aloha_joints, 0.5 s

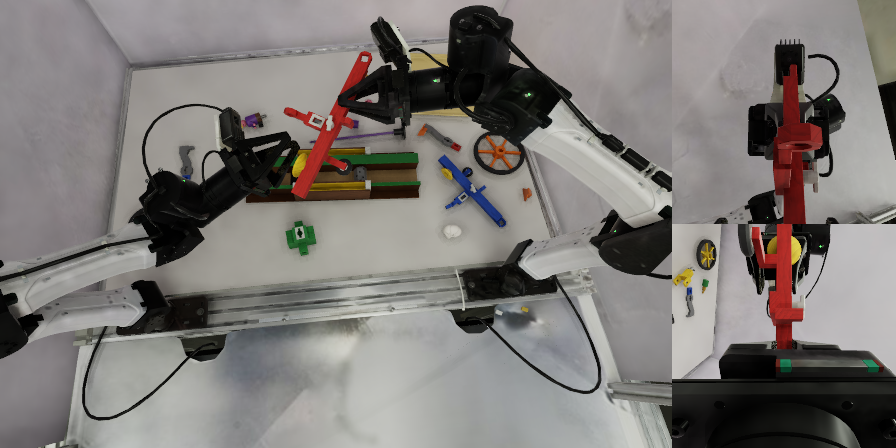R joints 44 80 87 -22 -39 65, 219 -40 433, 10 98 -20, -25 22 94, 14. L joints -60 66 39 46 5 -84, 183 57 393, 40 -86 31, -25 22 94, 42. Camera -145 5 885, 36 -2 -93, -9 -100 -2
[-1.046, 1.154, 0.676, 0.797, 0.090, -1.473, 0.45, 0.775, 1.394, 1.527, -0.387, -0.678, 1.129, 0.15]

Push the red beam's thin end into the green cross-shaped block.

[-1.066, 1.256, 0.772, 0.784, 0.065, -1.435, 0.45, 0.775, 1.394, 1.527, -0.392, -0.678, 1.129, 0.00]
